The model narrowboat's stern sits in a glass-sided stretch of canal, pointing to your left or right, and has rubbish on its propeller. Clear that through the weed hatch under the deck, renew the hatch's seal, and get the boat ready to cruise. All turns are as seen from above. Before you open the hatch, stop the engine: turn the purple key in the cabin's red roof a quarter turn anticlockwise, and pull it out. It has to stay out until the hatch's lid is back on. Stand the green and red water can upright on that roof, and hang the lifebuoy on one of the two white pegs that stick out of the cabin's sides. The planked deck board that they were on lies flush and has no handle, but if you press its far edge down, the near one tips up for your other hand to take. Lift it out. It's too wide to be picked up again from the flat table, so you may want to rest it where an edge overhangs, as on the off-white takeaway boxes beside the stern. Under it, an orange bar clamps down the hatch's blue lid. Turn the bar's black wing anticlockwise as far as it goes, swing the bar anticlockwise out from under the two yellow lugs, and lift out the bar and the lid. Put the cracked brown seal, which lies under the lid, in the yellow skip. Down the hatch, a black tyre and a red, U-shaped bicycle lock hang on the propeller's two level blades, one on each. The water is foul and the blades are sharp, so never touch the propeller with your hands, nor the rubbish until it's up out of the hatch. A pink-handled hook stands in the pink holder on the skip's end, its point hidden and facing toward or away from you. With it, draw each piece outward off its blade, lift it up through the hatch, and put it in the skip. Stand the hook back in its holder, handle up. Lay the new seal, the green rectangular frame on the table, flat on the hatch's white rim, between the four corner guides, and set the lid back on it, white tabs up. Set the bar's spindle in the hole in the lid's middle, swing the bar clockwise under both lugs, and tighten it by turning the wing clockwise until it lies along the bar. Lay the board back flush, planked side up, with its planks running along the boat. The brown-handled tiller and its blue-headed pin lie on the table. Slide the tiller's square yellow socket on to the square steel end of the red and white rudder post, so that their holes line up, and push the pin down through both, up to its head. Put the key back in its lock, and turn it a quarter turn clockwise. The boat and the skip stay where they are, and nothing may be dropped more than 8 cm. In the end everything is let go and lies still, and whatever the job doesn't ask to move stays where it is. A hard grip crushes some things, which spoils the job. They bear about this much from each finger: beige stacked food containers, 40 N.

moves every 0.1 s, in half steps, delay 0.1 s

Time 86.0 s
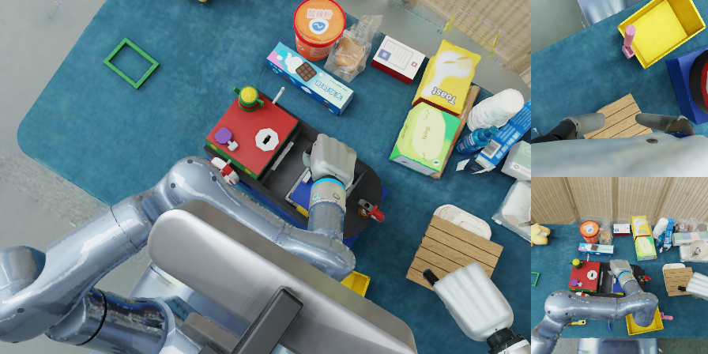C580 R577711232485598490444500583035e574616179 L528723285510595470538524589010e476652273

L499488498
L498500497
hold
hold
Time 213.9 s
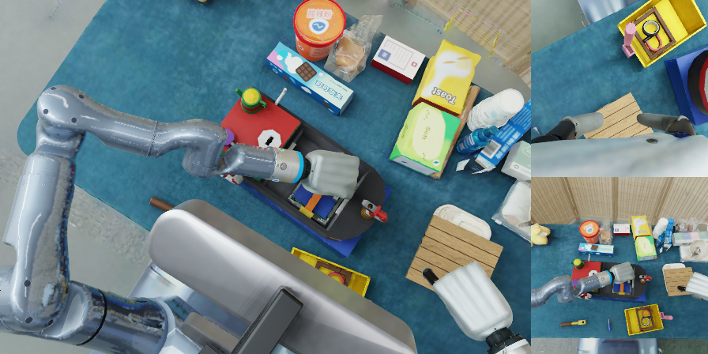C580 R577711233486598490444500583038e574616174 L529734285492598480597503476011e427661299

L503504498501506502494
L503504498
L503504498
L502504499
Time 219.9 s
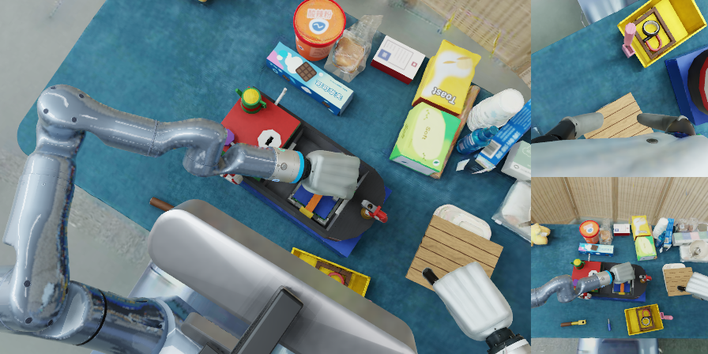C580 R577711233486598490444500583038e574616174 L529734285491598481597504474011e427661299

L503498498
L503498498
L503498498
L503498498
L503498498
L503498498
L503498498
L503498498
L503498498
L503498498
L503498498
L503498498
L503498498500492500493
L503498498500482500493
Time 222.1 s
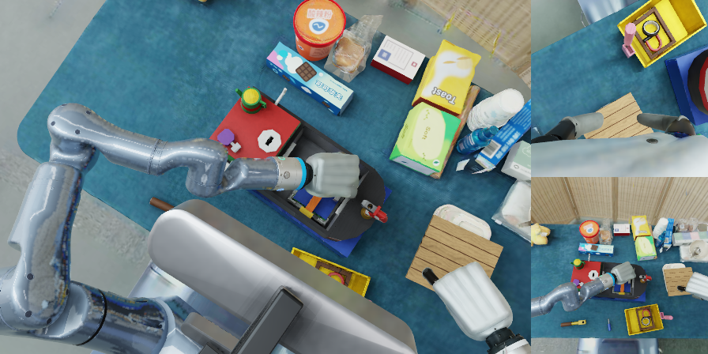C580 R577711233486598490444500583038e574616174 L530734284493598480599505489011e426672296

L503498501502514499493
L503498501502514499493
L503498501499514498493
L503498501499514498493
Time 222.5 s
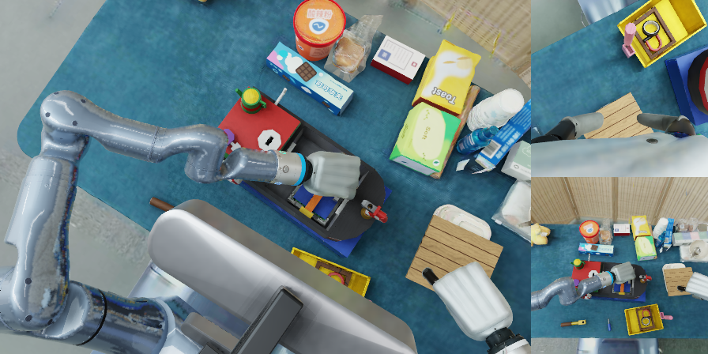C580 R577711233486598490444500583038e574616174 L530734284491598480598504479011e427664298

L503498501502512499493
L503498501502512499493
L503498501502512499493
L503498501500512500493
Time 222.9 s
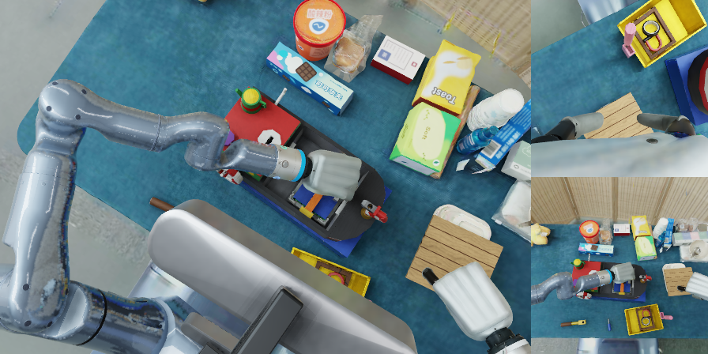C580 R577711233486598490444500583038e574616174 L530734284490598481596504471011e431655299

L502498499500516500493
L502498499502518499493
L502498499502520499493
L502500499502522499493
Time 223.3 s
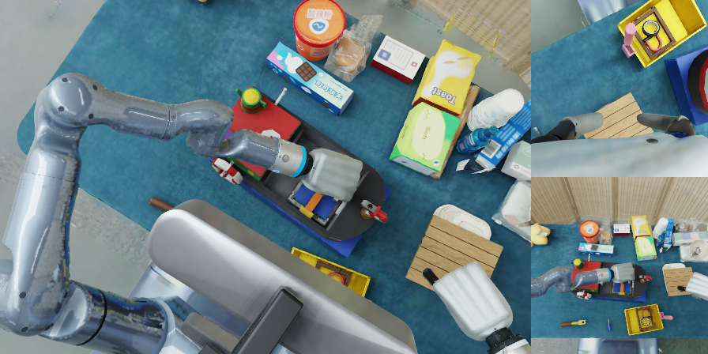C580 R577711233486598490444500583038e574616174 L529734284488598482592504460011e437647299

L502500496502524499493
L502500496502522499493
L502500496503522501493
L503500498501524502493
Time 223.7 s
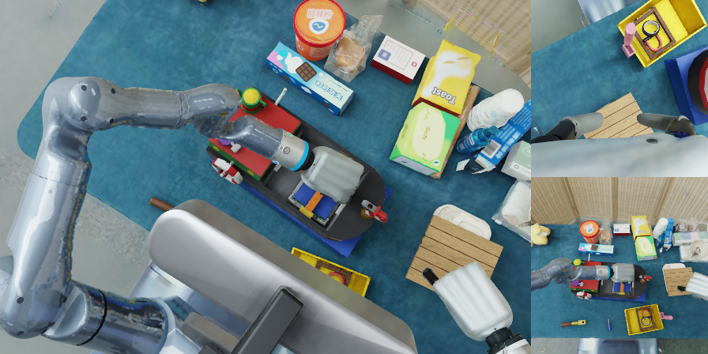C580 R577711233486598490444500583038e574616174 L529734285486598484585504447011e443644297

L503500498505526497493
L504500495509526492493
L505500497512528488493
L505500497514530485493
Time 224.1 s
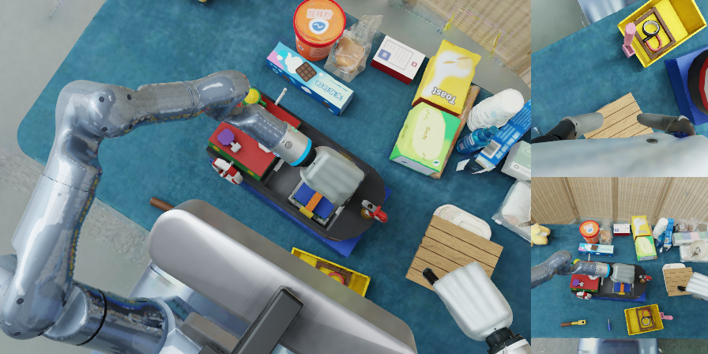C580 R577711233486598490444500583038e574616174 L529734285488599492573504432011e447646296

L504500495514530485493
L504500495514530485493
L504500495516530481493
L504500495518528480492
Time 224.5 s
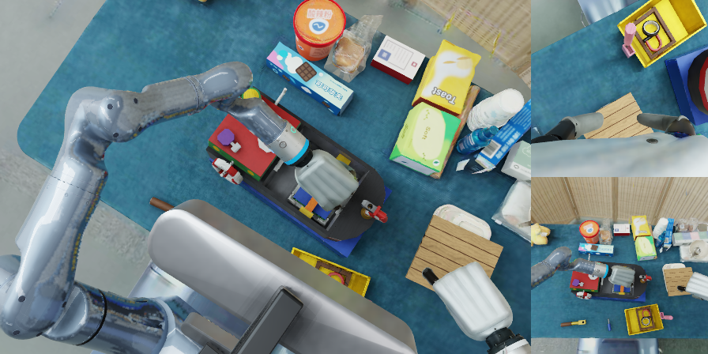C580 R577711233486598490444500583038e574616174 L529734285500600506557505418012e448650295

L504500495510514489492
L504500495
L504500495
L504500495
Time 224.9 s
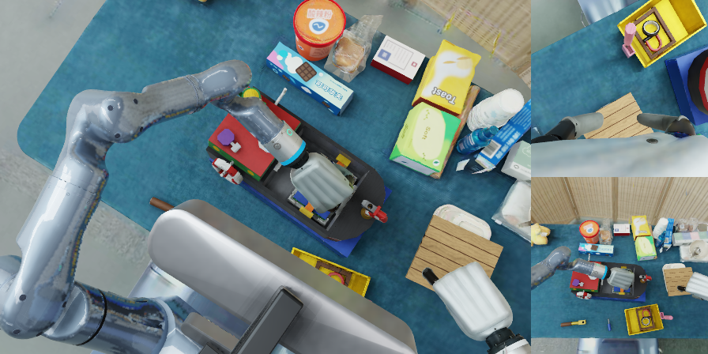C580 R577711233486598490444500583038e575617174 L529734285505599510552506415013e448651295

L504500495
L504500495
L504500495
L504500495
L504500495
L504500495
L504500495
L504500495
L504500495
L504500495
L504500495
R502500496499508514500 L504496495497496502514
R506502494500518528500 L504494495492490507506
R510506494501520532500 L504492495489488509513
R509506495502520534500 L503492501491488508513
R507504496501520532500 L496468505496492505507
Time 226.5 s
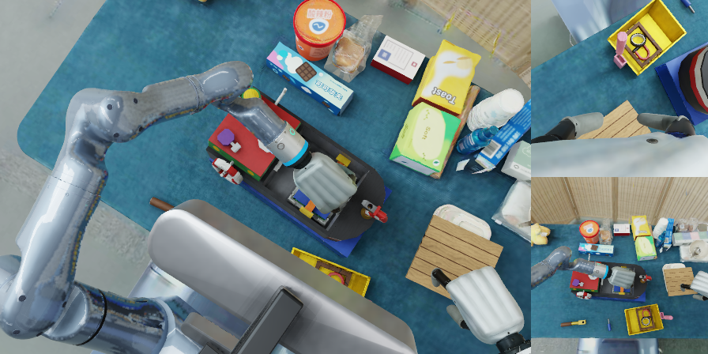C580 R579711232463593493457489590038e578623173 L530732284499600503558503418021e447648296

R507504496501520532500 L490444511499494503500
R506502499502518527500 L472444519500490500506
R503504498502516522500 L453456526500486500506
R503502498502514522500 L442468532499482503500
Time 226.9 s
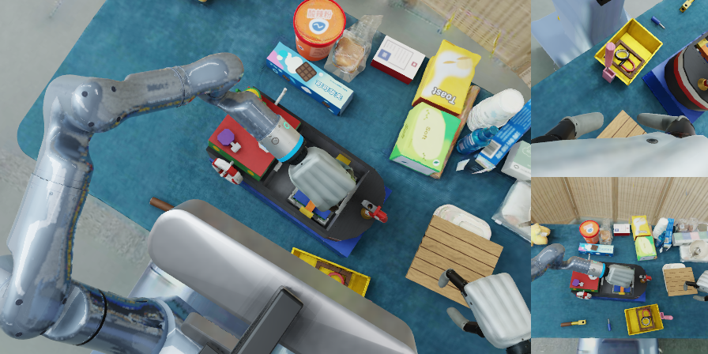C580 R580712231445583500473482595038e580630171 L523723285497600501561503421023e440640297

R505502497502514522500 L441470533498482501505
R503502498501514521500 L437476531497482502505
R503504498501514521500 L434480533497480502500
R502502499501508513500 L462488523498488501500
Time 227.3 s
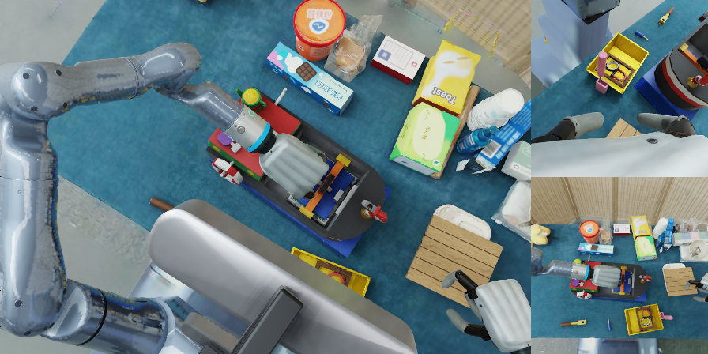C580 R581712230432573506486479597038e581634170 L510717289496600499570501429025e428632297

R503502498501508513500 L461490524499488503505e473476493
R503500498501512518500 L444484524497484502505e461468489
R503504498501514521500 L431482530495480503505
R502502499501508513500 L457490521498488501500
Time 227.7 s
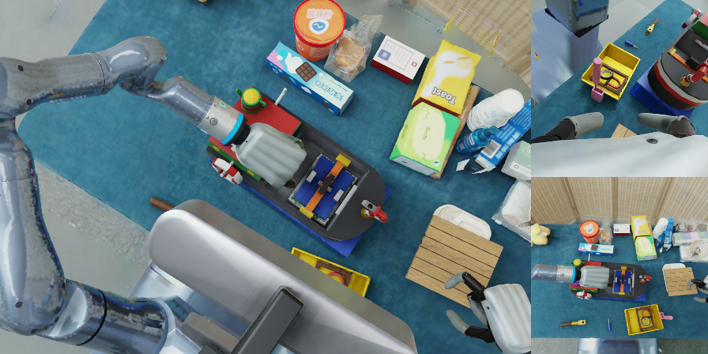C580 R581713230425565512496478597038e582638168 L500714293496600496576501435026e419627296

R502502499500508512500 L457494521498488501505
R503502498500512519500 L442490523497484502505
R503504498501514521500 L431488530498482504500
R502502499500508512500 L457494519498488504500
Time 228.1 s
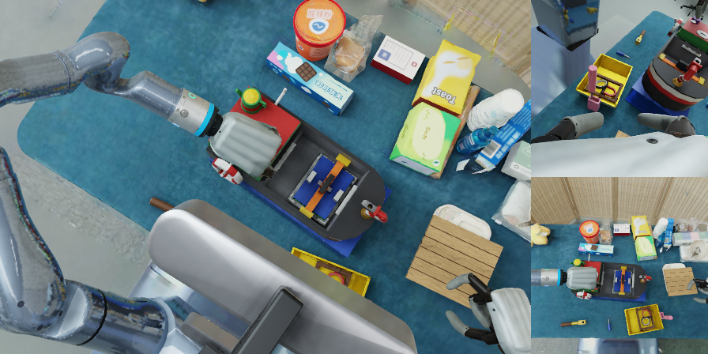C580 R582713229419556517506478597039e582641167 L490712297495600494581501442028e411623293

R502502499501510513500 L456496520497488502506
R504502500501514518500 L441494522496486500506
R503506498499514522500 L426496528497482502500
R502504499501508513500 L456498517497488502500
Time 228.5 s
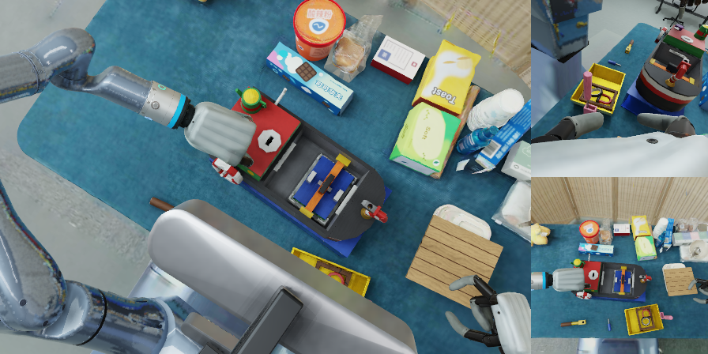C580 R582714229414545524516479596039e583644165 L479711301495600491586500449031e405621290

R503504498500510512500 L456500520498488504505
R503502498500512519500 L442498523497484502505
R505504497499514522500 L426500528497482502500
R503506498500510512500 L455500518498488501500
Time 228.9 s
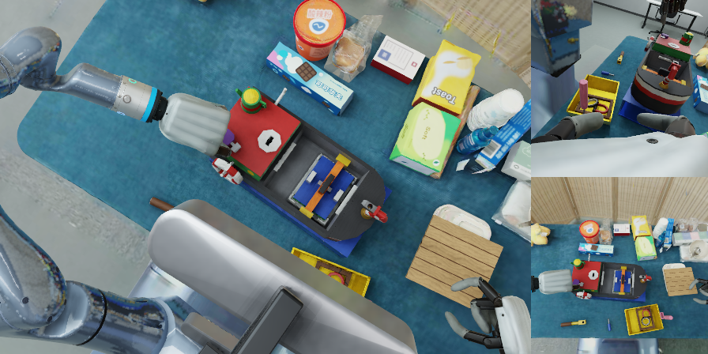C580 R583714229412535531526482595039e583646164 L469710304495599489590499457032e400619287

R502504499500510512500 L455500518498488504506
R502504499501512518500 L441500522497486502506
R503506498501514521500 L424502529497482502500
R503506498499510514500 L454502516497488502500
